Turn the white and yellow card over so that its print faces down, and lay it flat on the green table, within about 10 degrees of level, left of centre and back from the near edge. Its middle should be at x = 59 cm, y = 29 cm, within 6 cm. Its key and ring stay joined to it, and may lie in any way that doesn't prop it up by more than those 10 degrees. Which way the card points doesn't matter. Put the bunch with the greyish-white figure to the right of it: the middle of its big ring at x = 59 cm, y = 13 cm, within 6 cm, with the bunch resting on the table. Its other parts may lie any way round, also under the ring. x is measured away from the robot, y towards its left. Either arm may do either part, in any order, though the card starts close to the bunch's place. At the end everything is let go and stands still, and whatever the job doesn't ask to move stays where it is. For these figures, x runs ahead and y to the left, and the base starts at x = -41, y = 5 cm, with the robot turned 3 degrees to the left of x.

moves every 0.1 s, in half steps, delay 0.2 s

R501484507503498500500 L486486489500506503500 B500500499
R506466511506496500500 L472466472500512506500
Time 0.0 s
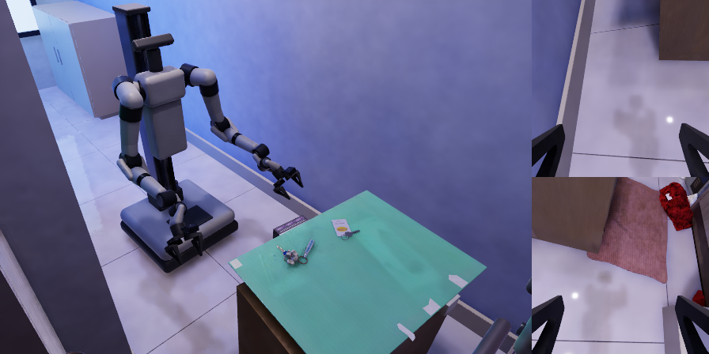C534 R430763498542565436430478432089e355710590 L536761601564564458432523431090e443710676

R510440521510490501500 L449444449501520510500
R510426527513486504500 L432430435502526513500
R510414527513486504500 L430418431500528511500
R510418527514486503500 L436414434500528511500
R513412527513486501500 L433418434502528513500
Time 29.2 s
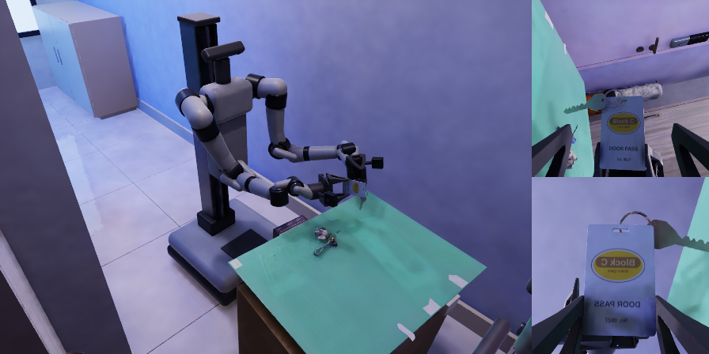C534 R574690517598501522506595470053e467702557 L588689528509487401482402511078e515705611

R510510498480496514500 L534490545499488499500
R511504500479496513500 L511490517
R513514498472496520500e513482484 L499488501
R514516497468496524500e518478481 L499490501e501500510
R516508498470496521500 L499490501e503500511
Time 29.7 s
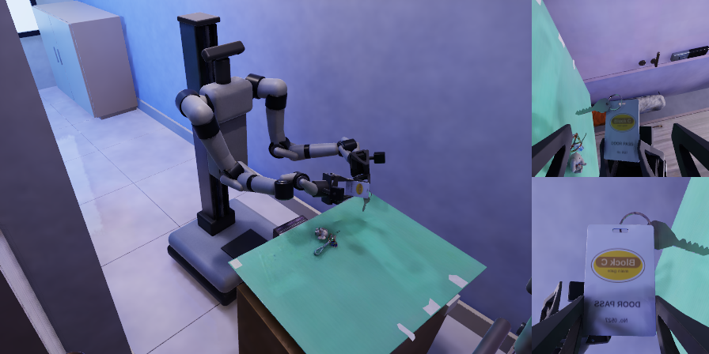C534 R576695516595521522492587451053e468699552 L593690535515487402482402510078e515706613

R520506503470494521500 L499490501
R517514497469494523500 L500492500
R513520493468496524500 L500492500
R511522494468496524500 L500494500
R513520496469494523500e520474489 L500494500
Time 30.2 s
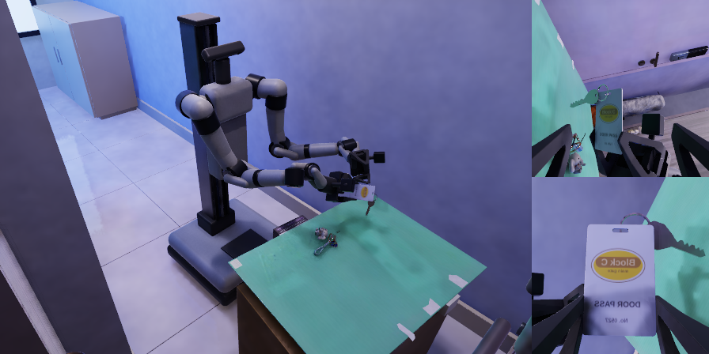C534 R581697515589543517480568430053e472693546 L593689535515487402481402510078e516706614

R513520493469496523500e523472491
R514520500470496521500
R518516504468494522500
R514520494468496522500
R513520490469496523500
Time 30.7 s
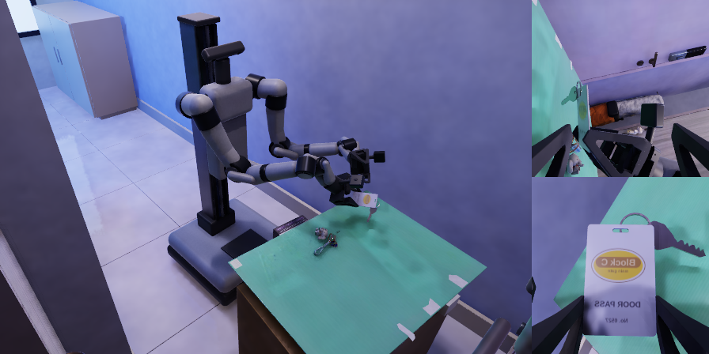C534 R584704515576565504471538412053e476687542 L593689535515486402481402511078e516706614

R514522491469496523500e528468503
R514520491468496522500e531468511
R504530510475494520500
R490542516478494517500
R487532504486498511500
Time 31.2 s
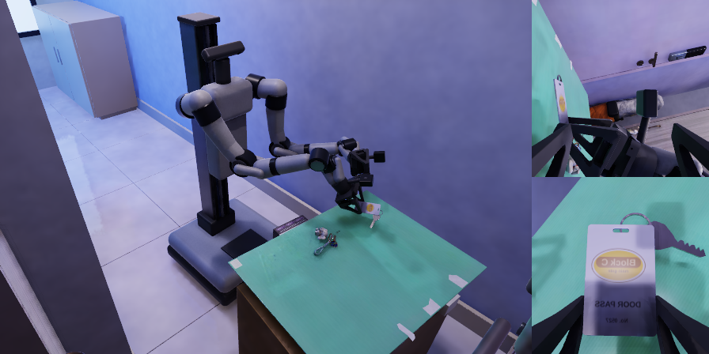C534 R586711513563576488469510405053e480682541 L593689535515486402481402511078e516706615

R483528503494500506500 Le503498511
R477534500e486530520 Le504498513
R475536503497500503500e483534523
R482530513
R490516513
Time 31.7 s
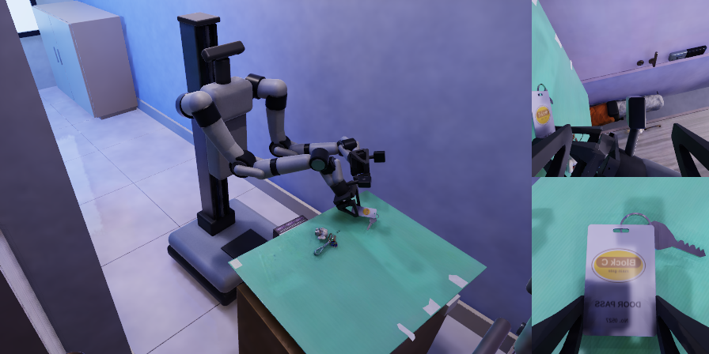C534 R582719512559579481469500405053e479684543 L593689535515487402481402511078e516706616

R492508506
R490506504
R487512504
R486516506e493516518
R487514507e495516520
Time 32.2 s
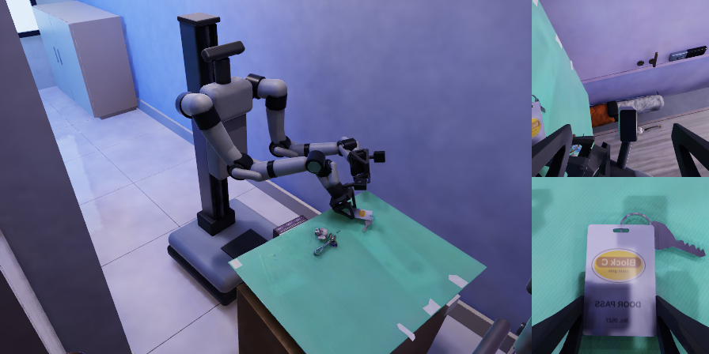C534 R579721514559578481470500405053e476688545 L593689535515487402481402511078e516706616

R492512509
R499502510
R500502508
R500502508
R500502508
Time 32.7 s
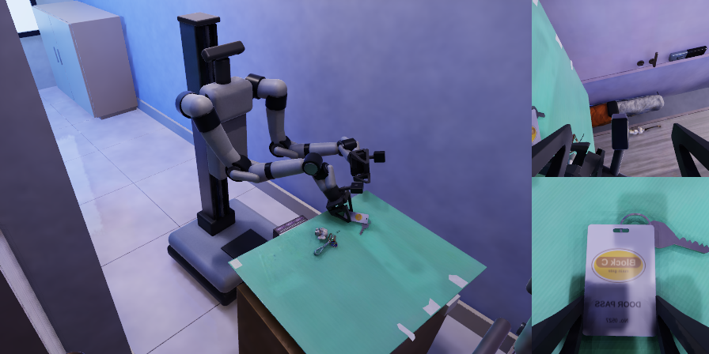C534 R578723514559579481470500405053e474691547 L593689535515487402481402511078e516706616

R500502508
R500502508
R500502506
R499502504
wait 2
R499500501499500501525
R499500501499500501525
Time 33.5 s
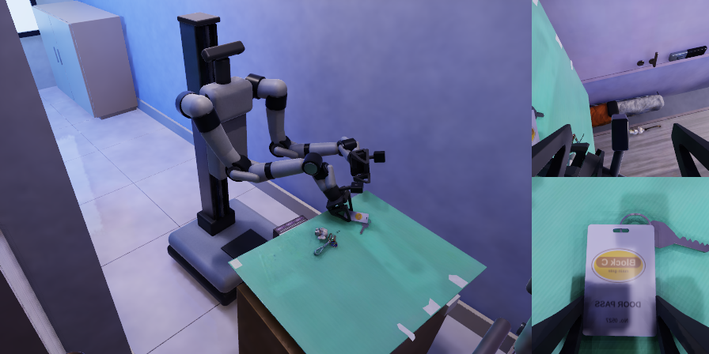C534 R578723515559578481470500405053e474691547 L593689535515487402481402511078e516706616

R500498500499500501518
hold
hold
hold
hold
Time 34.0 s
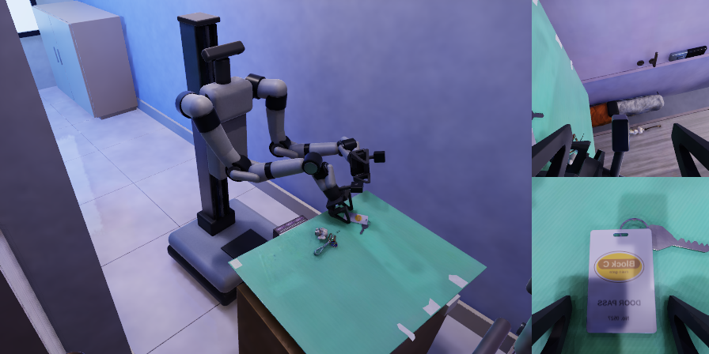C534 R578723515558579481470500405076e474691547 L593689535515487402481402511078e516706616

R489480497
R476462499
R462428499
R449410495
R443404495
R443406495
R465442488
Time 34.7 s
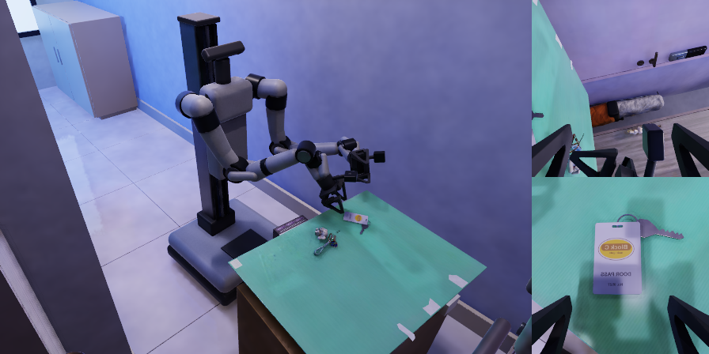C534 R567707518559579484472502404077e471691545 L593688535515486402481402511078e516705616

R484468482
R499484493
R500490494 L500506500
R501492496 L500508500
R501492496 L500506500
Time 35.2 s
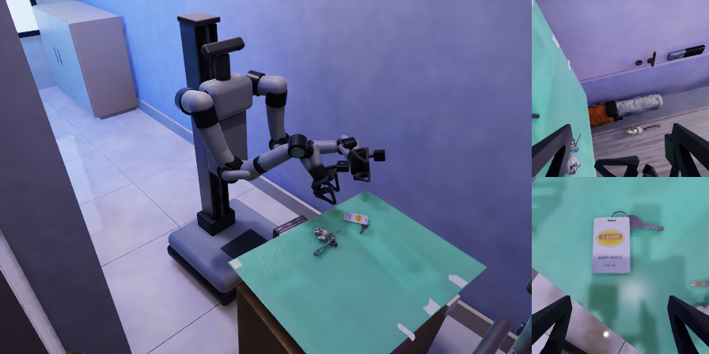C534 R563702516558579482471500404077e468689542 L593687535514486402481402511078e516703617

R501492496
R500494497
R501494499
R501494499
R501494499
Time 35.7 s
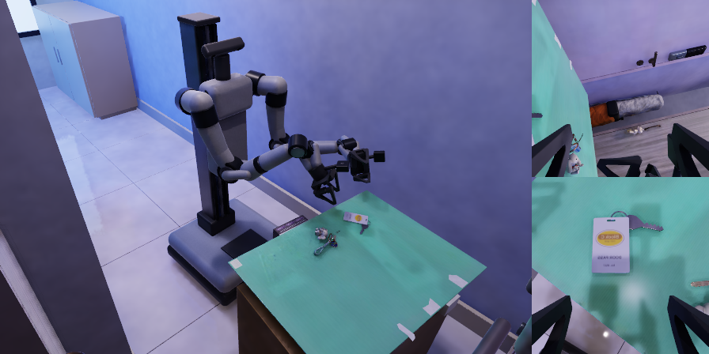C534 R563702516558579482470500404077e468689542 L593688535515486402481402511078e516703617

R500496500
hold
hold
hold
hold
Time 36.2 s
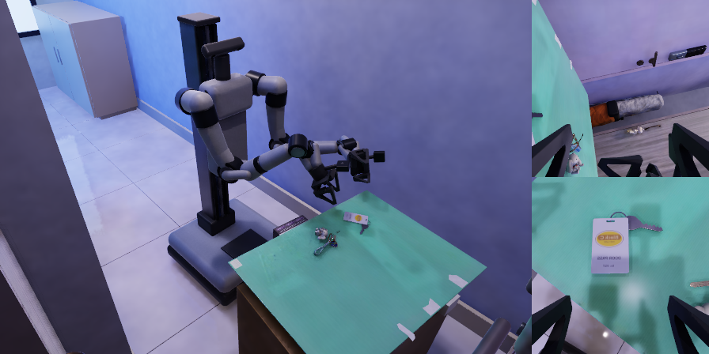C534 R563702516558579482470500404077e468689542 L593688535515486402481402511078e516703617

hold
hold
hold
hold
hold
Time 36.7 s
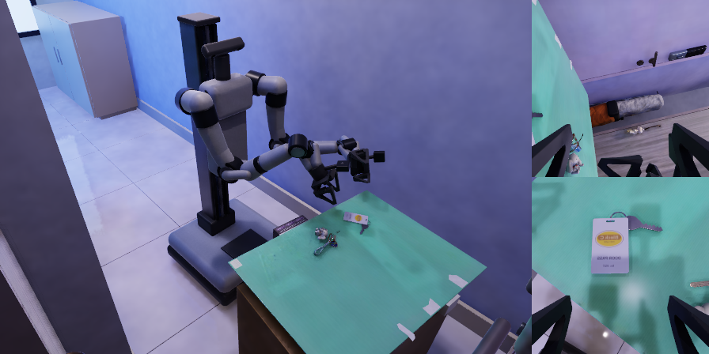C534 R563702516558579482470500405077e468689542 L593688535515486402481402511078e516703617

hold
hold
hold
hold
hold
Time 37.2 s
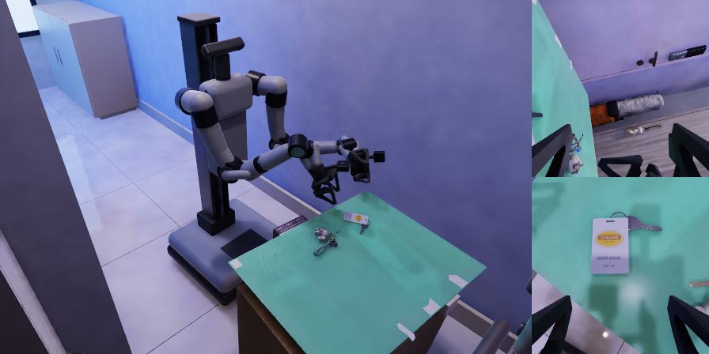C534 R563702516558579482470500405077e468689542 L593688535515486402481402511078e516703617

done
